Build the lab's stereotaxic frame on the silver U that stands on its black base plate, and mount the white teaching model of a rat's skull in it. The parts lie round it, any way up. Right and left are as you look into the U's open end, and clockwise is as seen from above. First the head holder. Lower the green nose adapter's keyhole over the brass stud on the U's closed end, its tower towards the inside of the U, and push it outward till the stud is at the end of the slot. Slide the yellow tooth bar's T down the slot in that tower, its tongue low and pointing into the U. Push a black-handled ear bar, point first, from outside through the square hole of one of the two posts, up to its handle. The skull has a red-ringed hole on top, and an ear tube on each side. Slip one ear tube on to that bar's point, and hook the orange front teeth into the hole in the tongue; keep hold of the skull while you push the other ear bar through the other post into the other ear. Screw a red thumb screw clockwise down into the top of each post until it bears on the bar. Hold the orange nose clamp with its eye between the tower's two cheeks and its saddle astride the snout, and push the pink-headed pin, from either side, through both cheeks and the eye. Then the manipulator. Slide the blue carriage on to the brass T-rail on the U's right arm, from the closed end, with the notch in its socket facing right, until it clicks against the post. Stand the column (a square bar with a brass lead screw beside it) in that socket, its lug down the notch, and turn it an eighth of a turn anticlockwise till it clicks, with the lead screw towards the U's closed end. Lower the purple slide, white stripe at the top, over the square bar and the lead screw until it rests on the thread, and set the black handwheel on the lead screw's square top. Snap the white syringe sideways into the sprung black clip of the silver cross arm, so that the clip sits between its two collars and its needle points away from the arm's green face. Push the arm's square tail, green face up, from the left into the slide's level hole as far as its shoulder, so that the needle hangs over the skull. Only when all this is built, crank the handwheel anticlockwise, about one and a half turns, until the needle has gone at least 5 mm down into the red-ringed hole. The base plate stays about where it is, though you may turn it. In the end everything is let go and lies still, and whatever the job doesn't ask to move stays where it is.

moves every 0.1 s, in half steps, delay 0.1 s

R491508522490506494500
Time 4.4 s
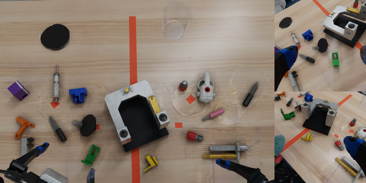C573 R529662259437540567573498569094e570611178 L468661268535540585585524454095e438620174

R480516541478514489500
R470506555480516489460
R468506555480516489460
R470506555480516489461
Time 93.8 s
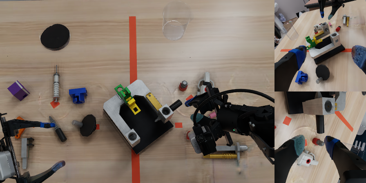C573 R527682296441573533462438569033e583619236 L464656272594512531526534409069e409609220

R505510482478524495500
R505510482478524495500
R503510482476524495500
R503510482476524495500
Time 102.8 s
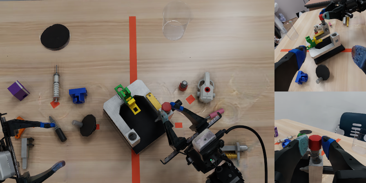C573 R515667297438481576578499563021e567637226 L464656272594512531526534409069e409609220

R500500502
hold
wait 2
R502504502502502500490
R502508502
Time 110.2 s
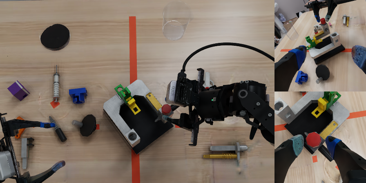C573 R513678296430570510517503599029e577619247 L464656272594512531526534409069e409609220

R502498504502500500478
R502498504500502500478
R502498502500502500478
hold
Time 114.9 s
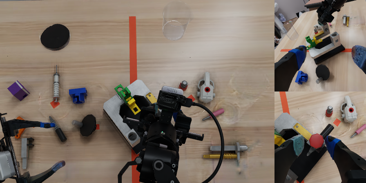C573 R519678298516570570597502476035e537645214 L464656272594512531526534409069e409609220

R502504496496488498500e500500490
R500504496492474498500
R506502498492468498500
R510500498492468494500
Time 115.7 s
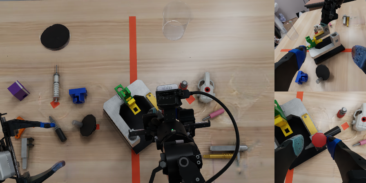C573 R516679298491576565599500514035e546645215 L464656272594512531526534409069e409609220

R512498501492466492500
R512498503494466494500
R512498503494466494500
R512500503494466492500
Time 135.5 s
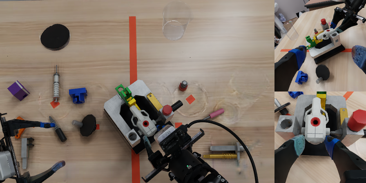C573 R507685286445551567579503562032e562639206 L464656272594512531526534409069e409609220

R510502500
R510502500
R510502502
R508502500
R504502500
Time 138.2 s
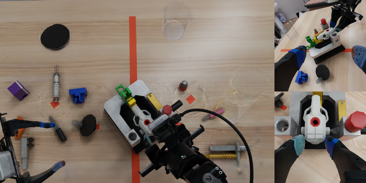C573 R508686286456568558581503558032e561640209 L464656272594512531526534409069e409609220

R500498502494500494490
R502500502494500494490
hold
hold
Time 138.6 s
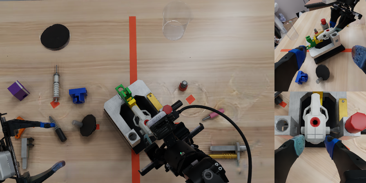C573 R508686286457571555581503559032e561640211 L464656272594512531526534409069e409609220

hold
hold
hold
hold
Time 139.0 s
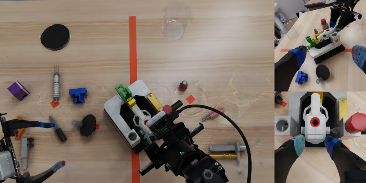C573 R508686286457572555581502559031e560640211 L464656272594512531526534409069e409609220

hold
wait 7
R498502498498500498490
R498504494496502498490
R498504496
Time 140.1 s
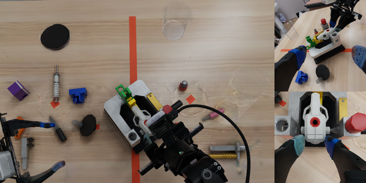C573 R508686286459573555581502559032e560641211 L464656272594512531526534409069e409609220

R498504496496502500490
R498502496
R498502496496502498490
R498504496
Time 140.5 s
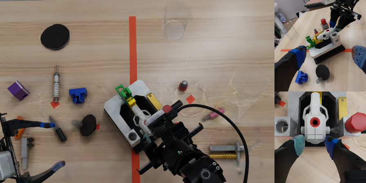C573 R508686286460574555582502557031e559641211 L464656272594512531526534409069e409609220

R498504496498502498490
R498502496496504498490
R498502498496504498490
hold
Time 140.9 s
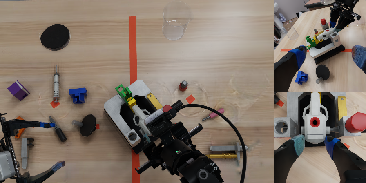C573 R508686286462575555583502556031e558641211 L464656272594512531526534409069e409609220

R500502498496504498490
R498502496494502498490
R496500494492498498490
R494500496492496498490
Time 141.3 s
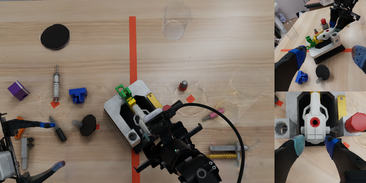C573 R508686286464576554584502555031e558642212 L464656272594512531526534409069e409609220

R496502496492496496490
R496500496492496496490
R496500496492498496490
R494500496492498498490
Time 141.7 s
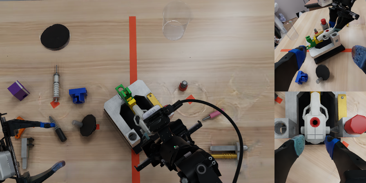C573 R509686286465579550583501556031e558642214 L464656272594512531526534409069e409609220

R494500494490496498490
R494500494494496498490
R494500494
R494502494
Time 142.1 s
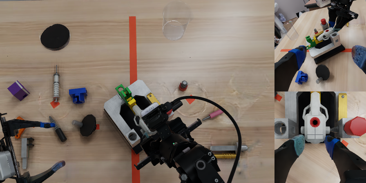C573 R509686286466582547582501557031e557642216 L464656272594512531526534409069e409609220

R494502494
R492500494
R494500496
R496502496
R496502498
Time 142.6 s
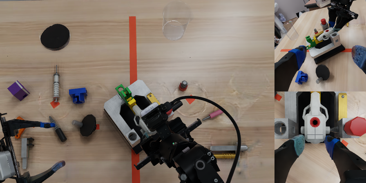C573 R509686286467582547582501557031e557642216 L464656272594512531526534409069e409609220

hold
L498512502496486500500
L494522506490470498500
L496530500486466497468
L494532500486468499468
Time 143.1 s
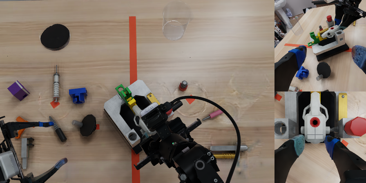C573 R509686286467582547582501557031e557642216 L463659274589512543538531413063e409609219

L496530500486468497480
L496530500486466497500
L496532498486466497500
L496532498486468497500
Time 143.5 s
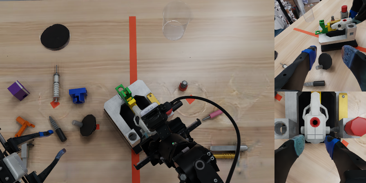C573 R508686286467582547582501557031e557642216 L461664276576516563559524423038e409610216

L500532498486468497500
L500530500486466495500
L500530500486466495500
L498530500488466495500
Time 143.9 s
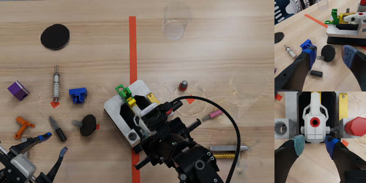C573 R508686286467582547582501557031e557642216 L459670277558521578577517438038e410612214

L498528500488466495500
L498530500486466497500
L498528502486466495500
L498528502488466495500
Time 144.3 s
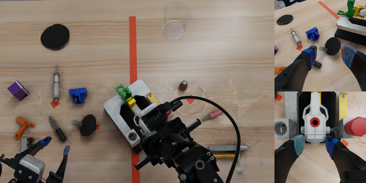C573 R508686286467582547582501557031e557642216 L458677278538527588590511458038e412617212

L498528502488466497500e525536477
L498528502488466495500e527536475
L496528502488464495500
L494530502486464495500
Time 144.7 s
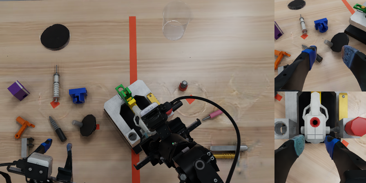C573 R508686286467582547582501557031e557642216 L456682279516534593598506481038e417624209

L494530502486466495500
L494530502488466497500
L494530502488464497500e547540478
L494532502486464497500e553540476
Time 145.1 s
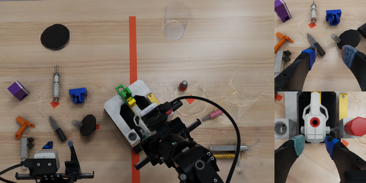C573 R508686286467582547582501557031e557642216 L455688280494542591600503505038e424631206

L492530500488466497500
L492524498490472498500
L492522496490476498500
L492516494494486500500
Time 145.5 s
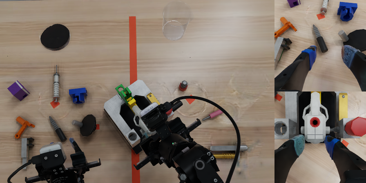C573 R508686286467582547582501557031e557642216 L454693281476548584597502526038e435638201

L494514496494486498500
L494516498494484500500
L498516498494482498500
L494520496492480498500
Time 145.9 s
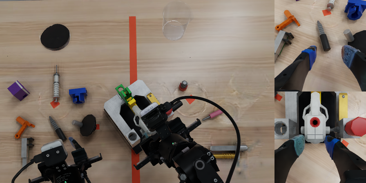C573 R508686286467582547582501557031e557642216 L453695281468551580593503536038e443641199

L494512496494488500500
L498506496
L498504496
L498502496
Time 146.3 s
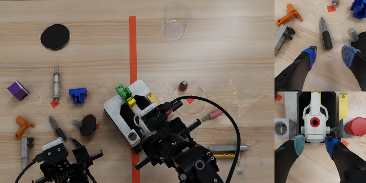C573 R508686286467582547582501557031e557642216 L452697281463553576591503541038e448642198

L498502496
hold
hold
hold
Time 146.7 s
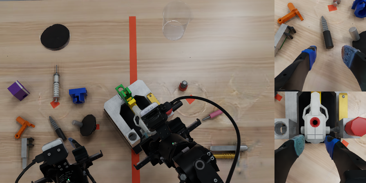C573 R508686286467582547582501557031e557642216 L452697280463554576591504542038e448642198

hold
L499508512502504500500
L497516522504506502500
L495512520506504502500
L495508516e526506503
L497510514e528506501
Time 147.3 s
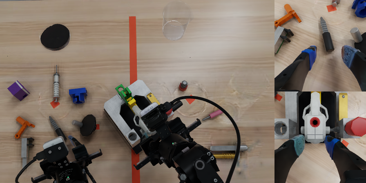C573 R508686286467582547582501557032e557642216 L451699283464552578592504539038e449643200

L496514510498500498500
L498512506
L495504512
L495506514
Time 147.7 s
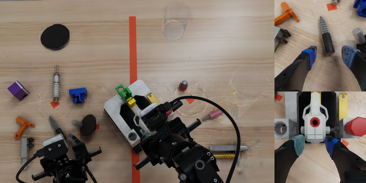C573 R508686286467582547582501557032e557642216 L451702284465553577592504539038e453644201

L493506516e518504509
L495504514e520504507
L498502506502498500462
L500500504502500500462
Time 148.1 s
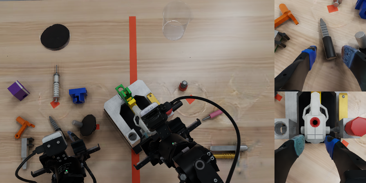C573 R508686286467582547582501557032e557642216 L450703286465553577592504539031e455644202

L502498506502500500476
L500498504502500500486
L502498504502500500486
L500498504500500500486
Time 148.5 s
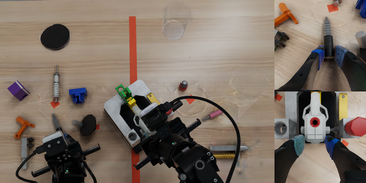C573 R508686286467582547582501557032e557642216 L450703286465552578592504539015e455644202

hold
hold
hold
hold
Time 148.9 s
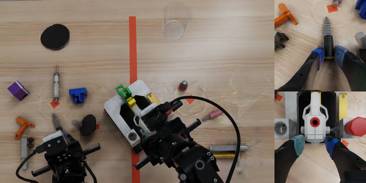C573 R508686286467582547582501557032e557642216 L450703286465552578592504539015e455644202

L504474504504508502490
L508448510506516502490
L513448517510526504490
L519464517510532504490
L526478511508536504490e476492491
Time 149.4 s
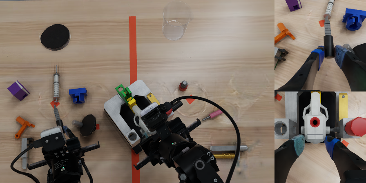C573 R508686286467582547582501557032e557642216 L452695289474548584596503528015e450643200

L526480509508536504490e478492491
L524484501506534504490
L522482501508534506490
L530484495506536504490
